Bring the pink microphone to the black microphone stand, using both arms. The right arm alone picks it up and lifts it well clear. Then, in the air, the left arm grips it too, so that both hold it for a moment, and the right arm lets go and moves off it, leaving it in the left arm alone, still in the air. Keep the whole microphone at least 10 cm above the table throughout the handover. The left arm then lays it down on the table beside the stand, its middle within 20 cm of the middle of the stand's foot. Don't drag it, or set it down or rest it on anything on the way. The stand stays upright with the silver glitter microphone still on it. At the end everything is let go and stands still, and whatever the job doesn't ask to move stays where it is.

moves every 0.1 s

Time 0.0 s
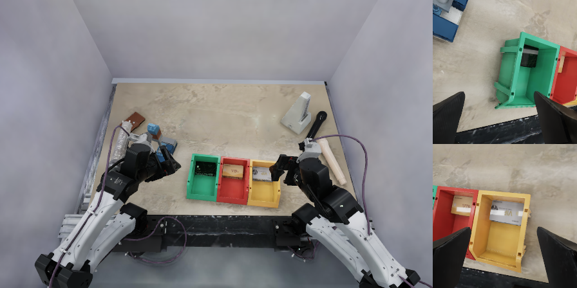C561 R560695337479555581597525508087 L455705339531568566586451510086

R508503509497499498477
R517506519495498497477
R526510528492496495484
R522509531492489494500
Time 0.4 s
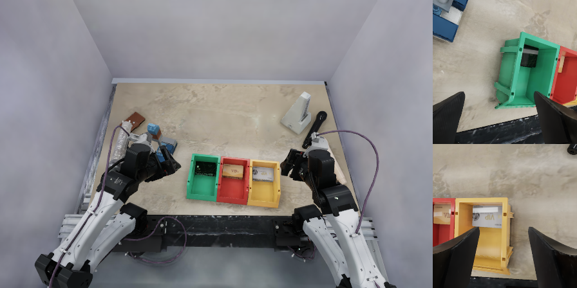C561 R571700342491563577598521494065 L455705339531568566586451510086

R514505532493481495500
R514498533496479495500
R519492536499480495500
R523491536500482494500
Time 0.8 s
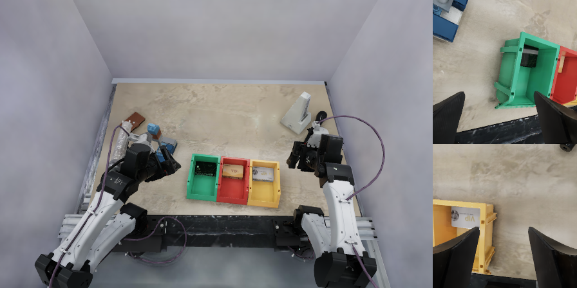C561 R577706348487575565598518499065 L455705339531568566586451510086

R527493534500483493500
R530495533499484492500
R533497531498485492500
R536497529498486492500
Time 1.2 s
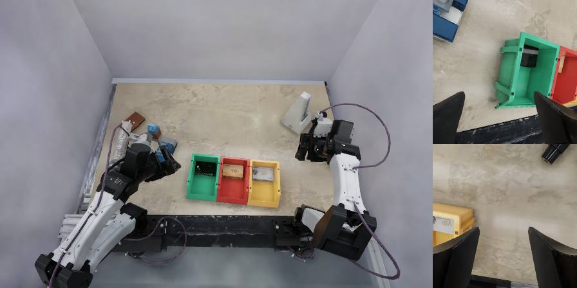C561 R589709357485582555599513507065 L455705339531568566586451510086

R537498526497487492500
R537501522495487492500
R537503520493487493500
R538504518492488493500
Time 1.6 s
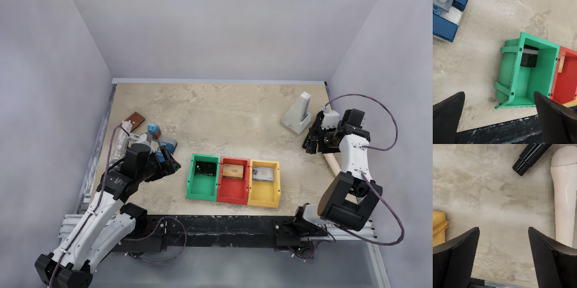C561 R600712364486586548599509513065 L455705339531568566586451510086

R537504516492489493500
R527502509494491494500
R523501506494492494500
R520500504494493494500
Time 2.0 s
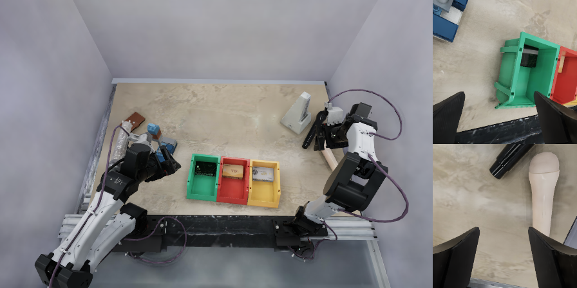C561 R610715368487591540598505520065 L455705339531568566586451510086

R521499506495494495500
R519500505495495495500
R516499503495496496500
R513498502496496497500
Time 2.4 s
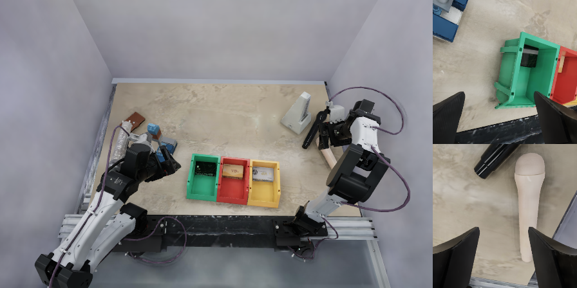C561 R615716371489593536597503523065 L455705339531568566586451510086

R511497502497497497500
R511498501497497498500
R510498501497497498500
R510498503497497498500
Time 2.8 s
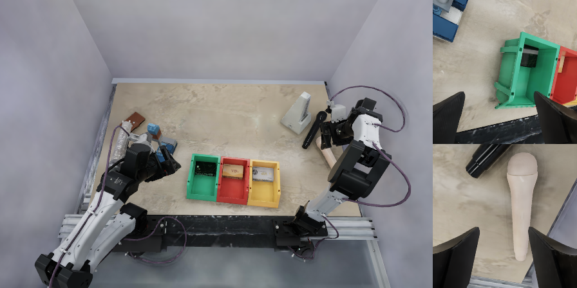C561 R618717371490594534597502524065 L455705339531568566586451510086

R508497501498498498500
R505496500498498498500
R503495499
R502495500
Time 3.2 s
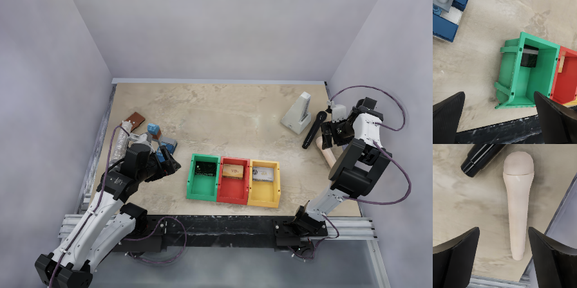C561 R619718371490594532597501525065 L455705339531568566586451510086

R502495500
R501495500
R501496500
R500498500
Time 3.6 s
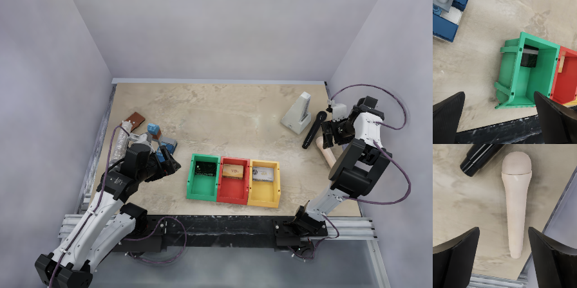C561 R620716372491594532597501526065 L455705339531568566586451510086

hold
hold
hold
hold
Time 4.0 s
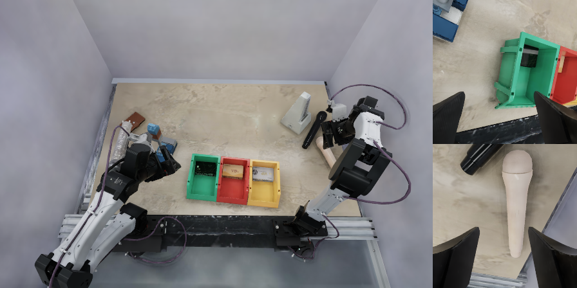C561 R620716371491595531596501526065 L455705339531568566586451510086

hold
R508512504501499500500
R516525507501498500500
R516526507
R514532507
R507532506503498500500
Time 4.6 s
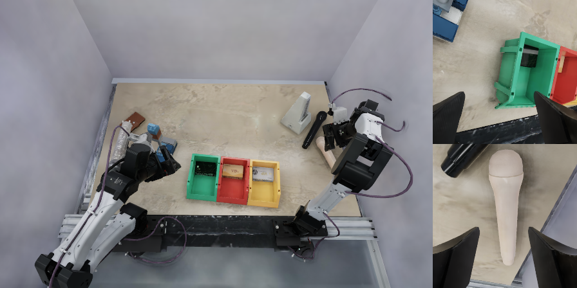C561 R625724373491595530596501527065 L455705339531568566586451510086

R503534505503497500500
R500528503
R500525502
R499520503
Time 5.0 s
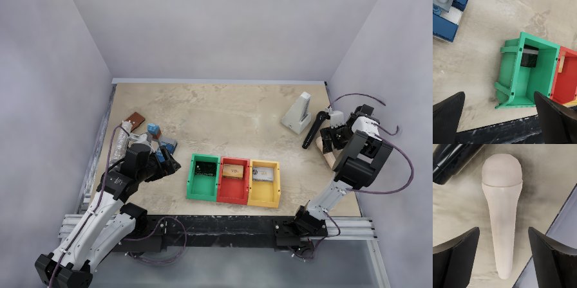C561 R625731373491595530596500529065 L455705339531568566586451510086

R499521501
R497521500
R497520499
R497517500
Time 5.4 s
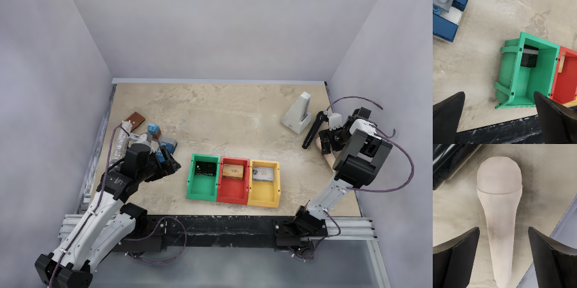C561 R626735374491595530596500529065 L455705339531568566586451510086

R497516500
R496516499
R495515498
R495513498
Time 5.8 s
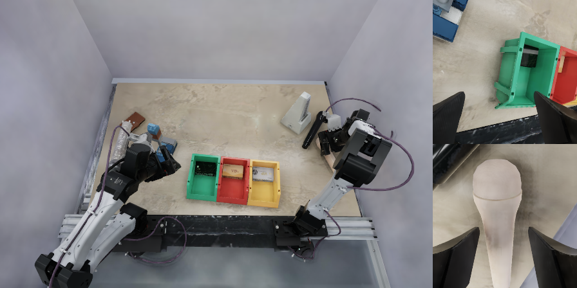C561 R626738374492595531596499529065 L455705339531568566586451510086

R495510498
R495508498
R495507497
R494507497
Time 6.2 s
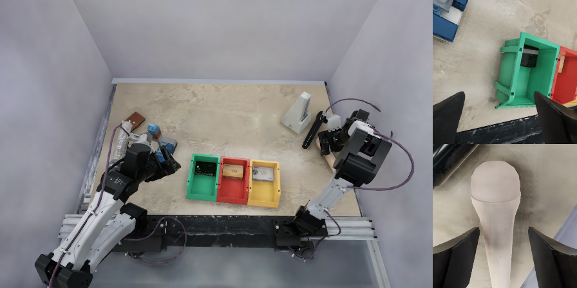C561 R626738374492595531596499529065 L455705339531568566586451510086

R494507497
R495506497
R496503499
R498501501
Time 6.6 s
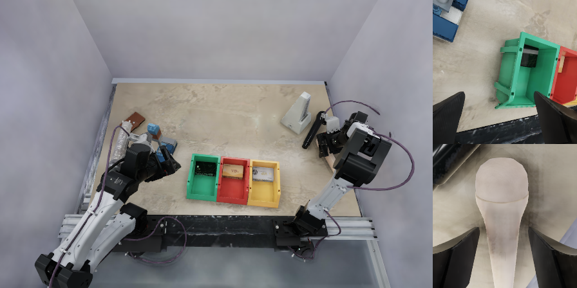C561 R625740373490595531596500529065 L455705339531568566586451510086

hold
hold
hold
hold
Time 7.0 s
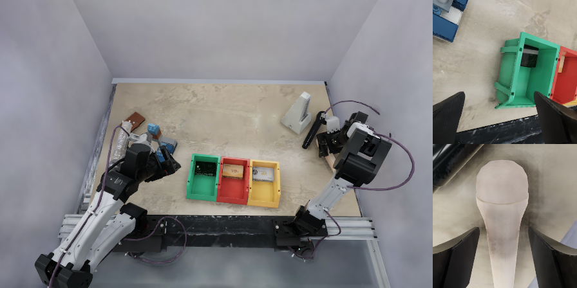C561 R625740374490594532596501529065 L455705339531568566586451510086

hold
R500500499499501500495
R500500499499500500495
R500500499499500500494
R500500499499500500494
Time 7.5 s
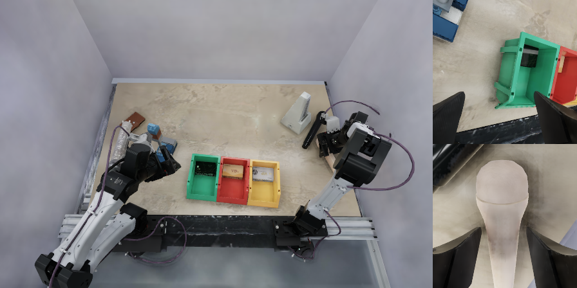C561 R625740374490594532596501529059 L455705339531568566586451510086

R500500499499501500495
R500500499499500500494
R500500499499500500494
R500500499499500500494
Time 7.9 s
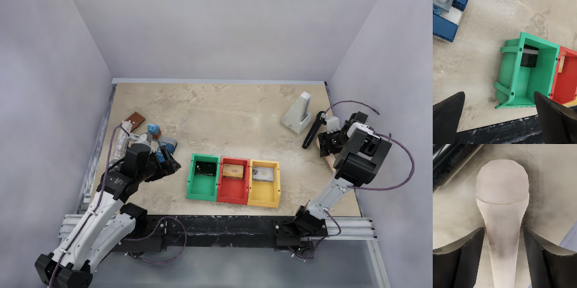C561 R625740373489594531596501529052 L455705339531568566586451510086

R500499500500500500494
R501499501500500500494
R501498501500500499494
R501498501500500499494
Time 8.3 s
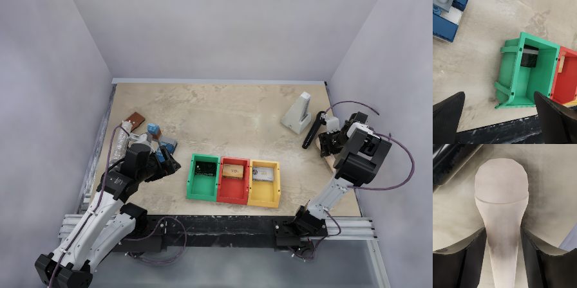C561 R625740373489595531596501529044 L455705339531568566586451510086

R501498501500500499494
R501498501500501499495
R502498501500501499495
R502486501500501500507
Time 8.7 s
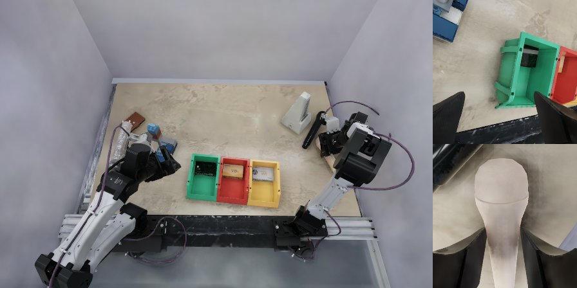C561 R625740373489595530596502529044 L455705339531568566586451510086

R502473501
R500459501 L504499499500500499495
R498449501 L507498498500501499495
R496445498 L509497498500501498495
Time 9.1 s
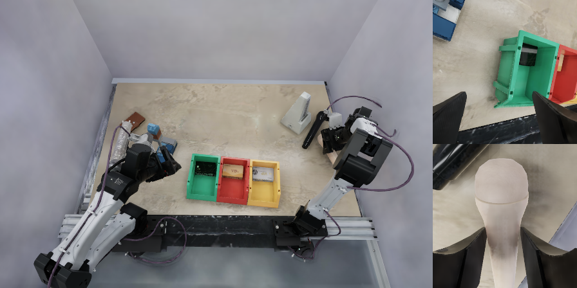C561 R625732374488595529596503529044 L456705339532568566586450509082

R487444496502501502500 L515495497499501497500
R480447494501502504500 L520493498499500496500
R472452491499503506500 L524490498499500496500
R461459491499503509500 L526487500500499495500
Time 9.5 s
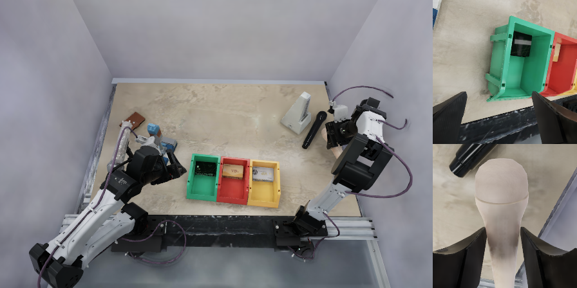C561 R622719373488595529596504528044 L462706335536570561586450507081

R452466491499503512500 L526482503502498494500
R446470491500504514500 L528477505503497492500
R458476494501504512500 L521477508504497493500
R457480494501505512500 L522477509504496492500
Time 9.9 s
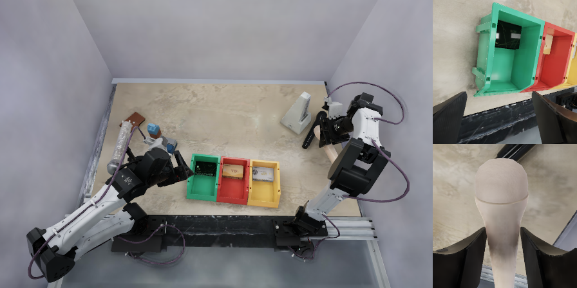C561 R611712370480594527596513526044 L469705333540571558585447506081

R454484493501505513500 L524477509504497492500
R447485492500505514500 L529476507504498491500
R454488492500504513500 L526477507504499492500
R453489490499504514500 L525476509504498492500
